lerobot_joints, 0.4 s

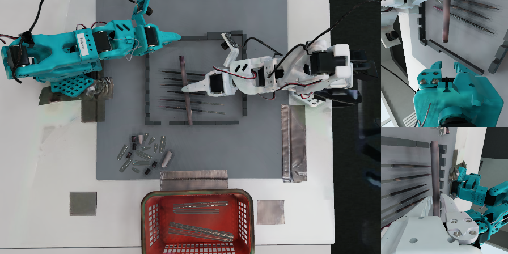R joints -4 -14 79 -41 6, -32 6 61, -12 90 -42, -10 41 91, 9. L joints -11 -58 81 18 -2, 62 39 59, 23 -69 -68, -15 67 -73, 19. Camera -117 -19 865, 1 2 -100, 5 -100 -2
{"right_j1.pos": -4.5, "right_j2.pos": -13.8, "right_j3.pos": 79.3, "right_j4.pos": -40.9, "right_j5.pos": 5.6, "right_grip.pos": 8, "left_j1.pos": -11.1, "left_j2.pos": -57.8, "left_j3.pos": 81.0, "left_j4.pos": 18.5, "left_j5.pos": -1.7, "left_grip.pos": 17}

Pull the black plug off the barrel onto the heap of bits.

{"right_j1.pos": -4.5, "right_j2.pos": -13.8, "right_j3.pos": 79.3, "right_j4.pos": -40.9, "right_j5.pos": 5.6, "right_grip.pos": 0, "left_j1.pos": -10.1, "left_j2.pos": -57.4, "left_j3.pos": 80.1, "left_j4.pos": 18.5, "left_j5.pos": -1.3, "left_grip.pos": 17}
